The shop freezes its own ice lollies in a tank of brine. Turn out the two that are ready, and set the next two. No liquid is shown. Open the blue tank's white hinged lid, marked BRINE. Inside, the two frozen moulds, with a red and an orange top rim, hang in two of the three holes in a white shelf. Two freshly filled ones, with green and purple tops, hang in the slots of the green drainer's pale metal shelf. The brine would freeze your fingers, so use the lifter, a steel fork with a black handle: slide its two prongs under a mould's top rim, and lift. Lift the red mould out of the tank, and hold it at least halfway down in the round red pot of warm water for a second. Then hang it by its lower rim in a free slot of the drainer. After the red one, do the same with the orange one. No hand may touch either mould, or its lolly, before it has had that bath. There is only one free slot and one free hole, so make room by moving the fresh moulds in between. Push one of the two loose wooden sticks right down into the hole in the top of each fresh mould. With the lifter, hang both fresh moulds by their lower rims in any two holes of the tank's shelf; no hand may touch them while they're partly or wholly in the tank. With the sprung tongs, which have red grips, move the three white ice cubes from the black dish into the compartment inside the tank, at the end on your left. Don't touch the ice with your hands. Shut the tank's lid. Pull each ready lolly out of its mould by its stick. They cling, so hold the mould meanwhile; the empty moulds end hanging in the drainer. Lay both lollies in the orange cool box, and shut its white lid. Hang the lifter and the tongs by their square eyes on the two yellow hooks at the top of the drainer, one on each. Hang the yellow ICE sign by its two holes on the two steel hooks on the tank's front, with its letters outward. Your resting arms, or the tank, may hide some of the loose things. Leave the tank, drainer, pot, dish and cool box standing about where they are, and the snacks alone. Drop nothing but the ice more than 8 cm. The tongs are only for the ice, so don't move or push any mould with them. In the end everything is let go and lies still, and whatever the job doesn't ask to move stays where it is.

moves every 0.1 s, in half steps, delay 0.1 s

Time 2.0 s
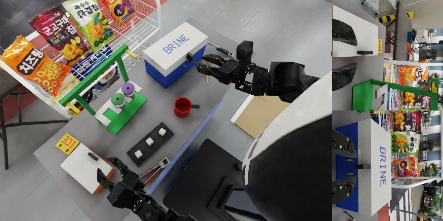C565 R533637374435534568572500569040e656597301 L441653270424535554558499582041e561607187

L494500503e482500484
L503500503
L501502501
hold
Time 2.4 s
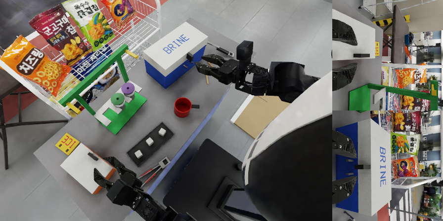C565 R533637374435534567572500569040e656598302 L440653271423534553557500582041e557608186

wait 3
R490504510 L489508508
R478510521 L476512518
R473514529 L464512526e442516498
R470516529 L460514530e431514492
R471514528 L466514531
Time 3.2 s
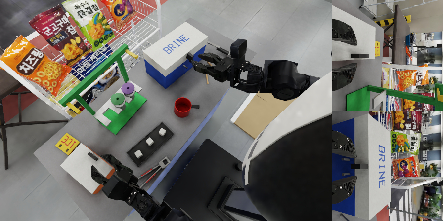C565 R528640379435534568572500569040e652601305 L434657274423535553556500583041e551610187

R474512525 L470510529
R486508514500498500469 L480504517501500501468e466504499
R494504503500498500469 L491498508501500501468e478500491
R500502500500500500477 L500500503500502500476
